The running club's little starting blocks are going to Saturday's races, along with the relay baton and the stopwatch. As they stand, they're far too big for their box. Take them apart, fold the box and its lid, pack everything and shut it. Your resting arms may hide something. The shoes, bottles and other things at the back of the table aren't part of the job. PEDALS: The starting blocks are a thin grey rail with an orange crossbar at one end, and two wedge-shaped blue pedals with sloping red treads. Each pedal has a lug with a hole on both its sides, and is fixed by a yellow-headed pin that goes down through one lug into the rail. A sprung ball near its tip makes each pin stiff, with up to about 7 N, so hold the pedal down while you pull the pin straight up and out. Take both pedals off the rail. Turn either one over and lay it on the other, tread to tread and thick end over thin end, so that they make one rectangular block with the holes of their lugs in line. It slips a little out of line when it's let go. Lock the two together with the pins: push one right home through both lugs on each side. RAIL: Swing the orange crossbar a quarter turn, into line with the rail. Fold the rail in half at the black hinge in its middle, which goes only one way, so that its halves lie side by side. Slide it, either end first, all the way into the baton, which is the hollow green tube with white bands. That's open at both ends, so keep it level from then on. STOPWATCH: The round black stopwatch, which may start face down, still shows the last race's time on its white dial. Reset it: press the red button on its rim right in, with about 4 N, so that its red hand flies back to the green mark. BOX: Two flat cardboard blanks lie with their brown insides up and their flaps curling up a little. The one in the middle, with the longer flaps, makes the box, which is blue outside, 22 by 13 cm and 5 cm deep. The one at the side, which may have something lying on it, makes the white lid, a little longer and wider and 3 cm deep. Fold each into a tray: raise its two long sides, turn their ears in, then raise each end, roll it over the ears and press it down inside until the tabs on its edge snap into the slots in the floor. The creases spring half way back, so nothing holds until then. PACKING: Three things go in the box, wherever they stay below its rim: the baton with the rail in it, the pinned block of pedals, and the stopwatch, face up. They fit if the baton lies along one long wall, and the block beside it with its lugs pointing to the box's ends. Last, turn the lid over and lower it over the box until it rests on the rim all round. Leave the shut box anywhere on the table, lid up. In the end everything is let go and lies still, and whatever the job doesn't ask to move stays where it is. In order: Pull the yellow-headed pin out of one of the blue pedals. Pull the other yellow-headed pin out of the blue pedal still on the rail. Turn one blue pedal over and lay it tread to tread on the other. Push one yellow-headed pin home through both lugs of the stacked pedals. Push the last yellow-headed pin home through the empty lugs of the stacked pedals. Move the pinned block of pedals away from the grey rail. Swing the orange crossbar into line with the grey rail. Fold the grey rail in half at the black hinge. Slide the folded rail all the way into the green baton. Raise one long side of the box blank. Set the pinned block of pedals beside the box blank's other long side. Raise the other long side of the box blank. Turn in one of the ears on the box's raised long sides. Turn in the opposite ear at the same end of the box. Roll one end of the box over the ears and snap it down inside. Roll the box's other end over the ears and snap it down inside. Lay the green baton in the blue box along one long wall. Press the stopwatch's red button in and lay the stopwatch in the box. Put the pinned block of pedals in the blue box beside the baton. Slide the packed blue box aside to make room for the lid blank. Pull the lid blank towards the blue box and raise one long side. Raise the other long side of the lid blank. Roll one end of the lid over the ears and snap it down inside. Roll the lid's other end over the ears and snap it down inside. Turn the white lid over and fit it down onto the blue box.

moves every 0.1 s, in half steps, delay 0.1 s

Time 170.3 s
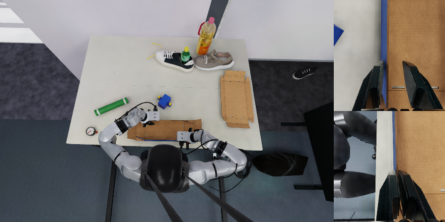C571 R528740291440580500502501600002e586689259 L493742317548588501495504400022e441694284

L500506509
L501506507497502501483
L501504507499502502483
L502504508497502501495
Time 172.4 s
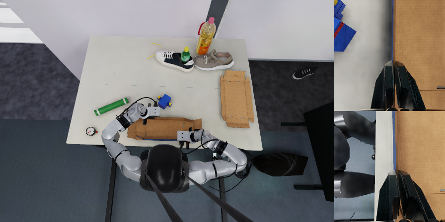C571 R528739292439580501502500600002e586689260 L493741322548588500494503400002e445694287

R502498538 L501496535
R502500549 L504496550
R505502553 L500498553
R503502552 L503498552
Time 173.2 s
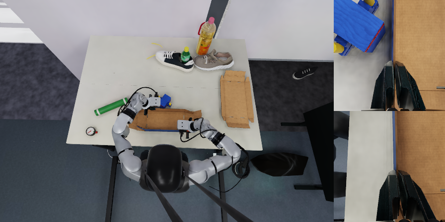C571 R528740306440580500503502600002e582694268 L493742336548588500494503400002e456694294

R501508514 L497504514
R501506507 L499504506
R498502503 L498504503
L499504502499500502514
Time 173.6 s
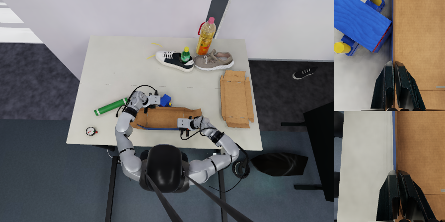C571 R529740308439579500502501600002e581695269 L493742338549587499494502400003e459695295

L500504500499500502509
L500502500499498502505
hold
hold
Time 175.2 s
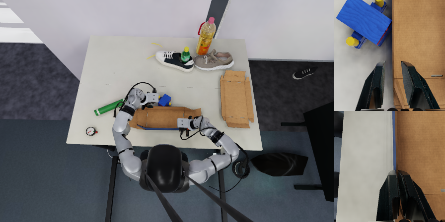C571 R528740308439580500502501600002e581695270 L490734339546589500492504400022e457691295

L485494503520534509500
L480500503523538513500
L477502503524536514495
L478502502524538514495
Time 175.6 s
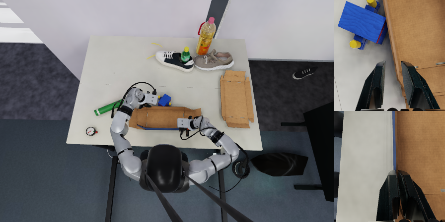C571 R528740308439580500502501600002e581695270 L488732339543590501473514405021e455689294

L480504503522538514495e489486496
L480504503523538513500e490486497
L480504503523536513500
L480506503522536510500
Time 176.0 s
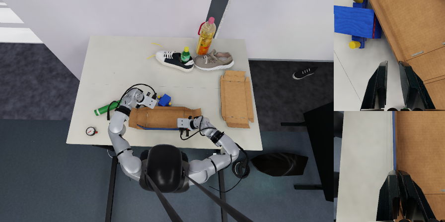C571 R528740308439580500502501600002e581695270 L485732339536593505451524416015e453687293

L480504503523536513495
L479504504523536513495
L477504503523536513500
L480504503523538513500
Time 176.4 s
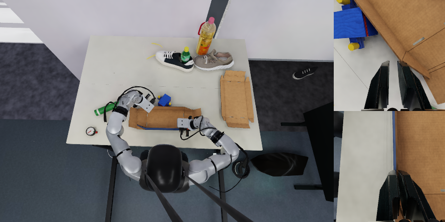C571 R528740308439580500502501600002e581695270 L482733339532594510432530433011e451687292

L477502503524536514500
L477502503524536514500
L477502503523536513500
L482502504523538513500
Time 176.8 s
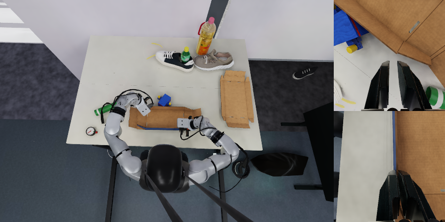C571 R528740308439580500502501600002e581695270 L479734340528594517417533455011e449686291

L479502504523536513500
L475502504523536513500
L476502502522536514495
L478502502522536514495
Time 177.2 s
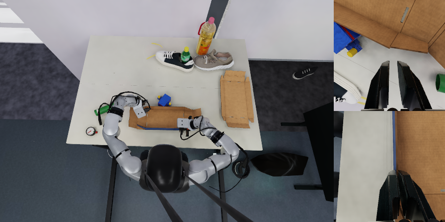C571 R528740308439580500502501600002e581695270 L476734340526593524407532479009e448685290

L485500503516522509500
L486500504516524509496
L486500504518528508500
L485502503514522508500
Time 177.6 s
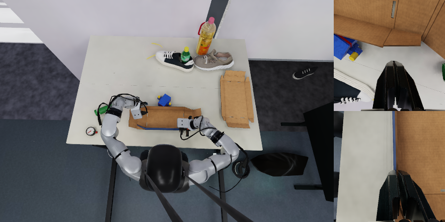C571 R528740308439580500502501600002e581695270 L474734341526592529404528499000e446684289

L490502501507510504500
L496502500
hold
L496502500
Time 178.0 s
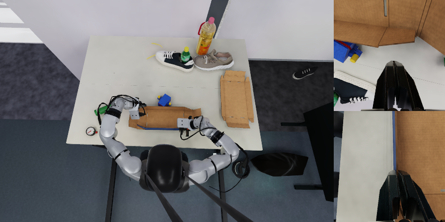C571 R528740308439580500502501600002e581695270 L473734341526591532404525508000e445684288

L496502500
hold
hold
hold
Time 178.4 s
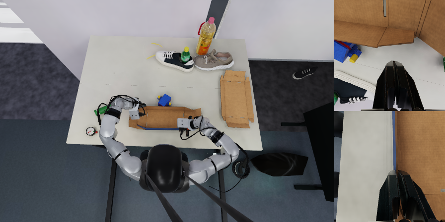C571 R528740308439580500502501600002e581695270 L472734341526591532404526507000e445684288

L495522509
L494546515502498501500
L497548501
L501540482
L509518455
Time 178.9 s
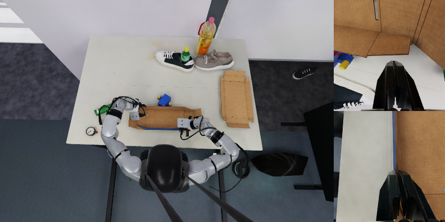C571 R528740308439580500502501600002e581695270 L471742341525591532403524506000e445687288

L522502437
L526494425
L528492426500502496500
L520466436501504494500
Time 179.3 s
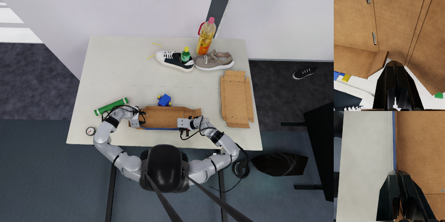C571 R528740308439580500502501600002e581695270 L471743330523591533403523505000e437687280

L507442442499502493500
L503448433498502495500
L506470421497504496500
L509486418497504496500
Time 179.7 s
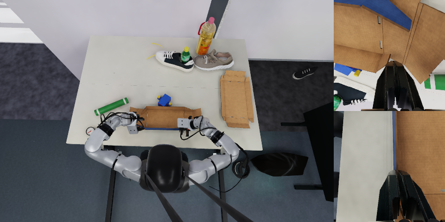C571 R528740308439580500502501600002e581695270 L470735320524591534403524505000e432682271

L505494418
L509500415498504495500
L509504427497504496500
L510516450
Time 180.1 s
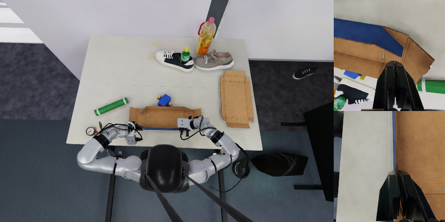C571 R528740308439580500502501600002e581695270 L469733306525591534403525505000e429676260

L508528470
L505546482
L506554490
L511544518
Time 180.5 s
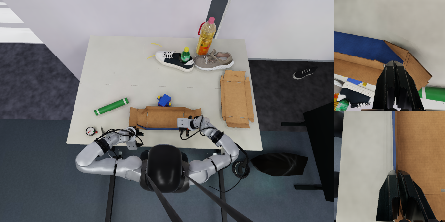C571 R528740308439580500502501600002e581695270 L471738301526590534403525506000e429676259

L510526540
L504514562
L503508568
L501502567
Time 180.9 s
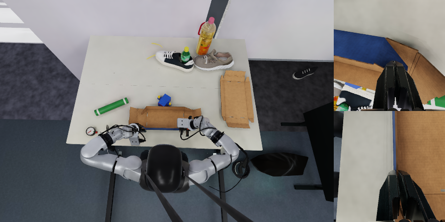C571 R528740308439580500502501600002e581695270 L473742309527590534404525508000e430681266

L497500563496496500500
L482460545497496494500
L470420533495496488500
L450428515495498484500
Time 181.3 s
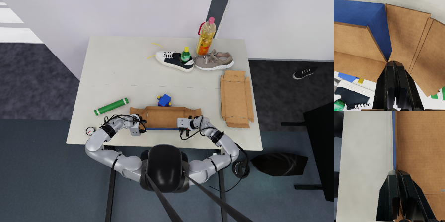C571 R528740308439580500502501600002e581695270 L472738320526590535404526507000e432683272

L440462501495502481500
L430484495495502484500
L423494498497502485500
L423500498498500483500
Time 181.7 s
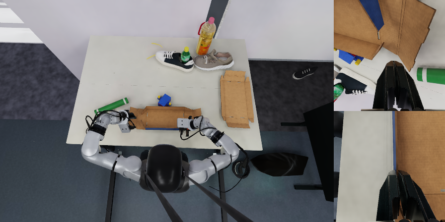C571 R528740308439580500502501600002e581695270 L462730322536587533407536506000e431679269

L423506498497498485500
L445504499499500490500
L460516498499500490500
L472524496498500487500
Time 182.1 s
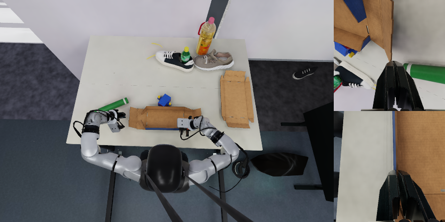C571 R528740308439580500502501600002e581695270 L451730322544583533411545506000e431680268

L474528497497498489500
L478524499499498490500
L480522498498500492500
L483520497498500495500
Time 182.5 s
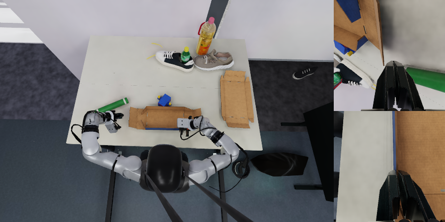C571 R528740308439580500502501600002e581695270 L447733322550580533414551506000e431682269

L483518497498498495500
L484518496498498495500
L484518496497498494500
L489514496
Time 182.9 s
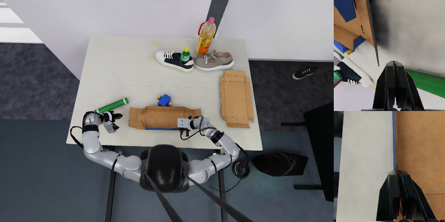C571 R528740308439580500502501600002e581695270 L445735323554578533417555506000e431683271

L490512497
L494508494
L494508494
L496506495
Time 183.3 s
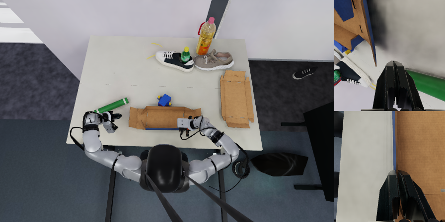C571 R528740308439580500502501600002e581695270 L445736323555577533417556506000e432684272

L496506495
L496504495
L499504497
hold
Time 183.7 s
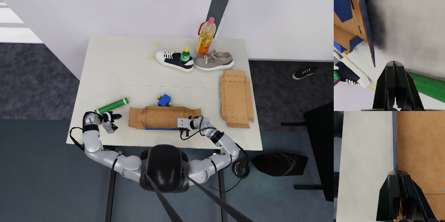C571 R528740308439580500502501600002e581695270 L444737322554577533417556505000e432685272

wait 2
L503530502500502491500
L508558502502502485500
L504554505502502488500
L518532505504500493500
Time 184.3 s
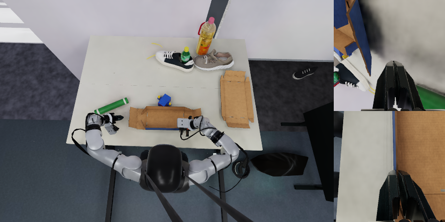C571 R528740308439580500502501600002e581695270 L446744322560574531421561505000e433688273

L538524505503500495500
L567512503501500494500
L585494509504500493500
L569488504503500495500
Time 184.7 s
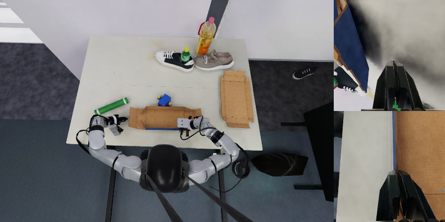C571 R528740308439580500502501600002e581695270 L452749322560573531422562505000e433691273

L570478505505500496500
L573472504
L564472504
L565468502502500508500
